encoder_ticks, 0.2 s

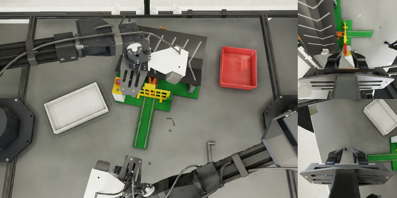R joints 23 36 -13 -28 45 52, -159 100 75, 15 53 -83, 97 -24 2, 35. L joints 13 19 -11 0 83 25, 109 36 155, -1 1 -100, -98 19 1, 36. Camera -146 -1 780, 30 0 -95, -1 -100 0
2308,2460,1896,1727,2565,2640,35,2200,2263,1925,2046,2991,2331,36

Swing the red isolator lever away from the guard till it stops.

2310,2443,1887,1730,2564,2637,34,2202,2260,1922,2047,2984,2339,36
